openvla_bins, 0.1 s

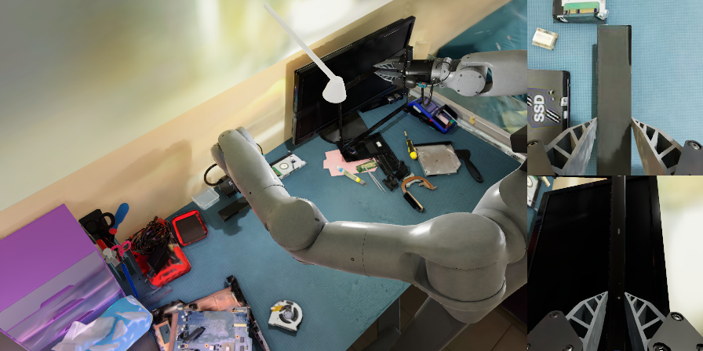R 331 -309 1246, -89 -18 42, -15 -75 -64, 16. L -44 67 1253, 11 50 86, 63 63 -45, 36. Camera 1063, 0 -62 -78

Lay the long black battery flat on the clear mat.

128 128 128 128 128 128 0 135 132 123 129 128 127 0
